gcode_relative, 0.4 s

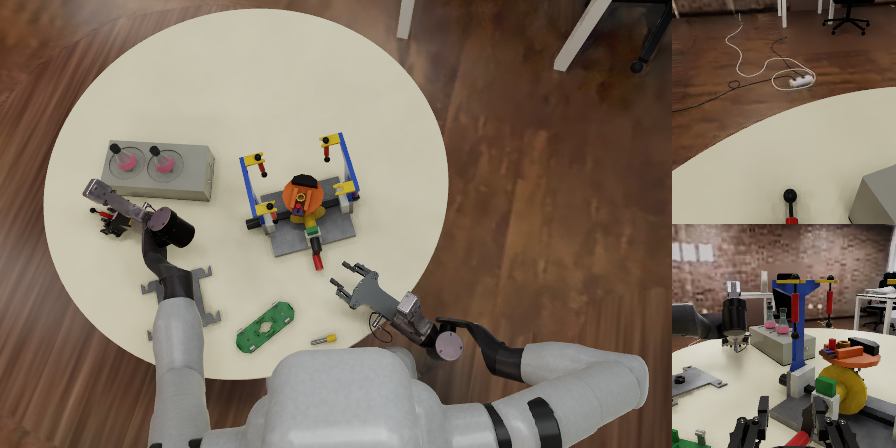R 315 -29 127, 66 75 12, 75 -66 -1, 37. L 556 516 14, 40 77 -50, 89 -46 -1, 23. Camera 63 -4 1176, 33 -2 -94, -11 -99 -2

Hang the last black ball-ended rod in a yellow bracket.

T1 G91 G1 X0.0 Y0.0 Z0.0 A0.0 B0.0 C0.0 S37.4
T2 G91 G1 X0.4 Y-1.2 Z0.8 A0.2 B0.1 C-0.1 S0.0
